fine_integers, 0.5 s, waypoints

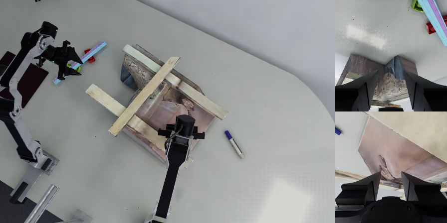R 394 -174 200, 53 22 -82, -42 91 -3, 43. L 401 322 180, 24 -46 -86, 88 48 -1, 50. Camera 119 -276 1290, 26 16 -95, 50 -86 -1
39363,-17381,20001,-5558,24716,1292,4337,40058,32162,17951,13494,22865,-3880,5044

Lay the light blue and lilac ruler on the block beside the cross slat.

46516,-33899,11471,-11378,23878,2753,4236,43809,39767,9244,6245,25440,-1694,5050
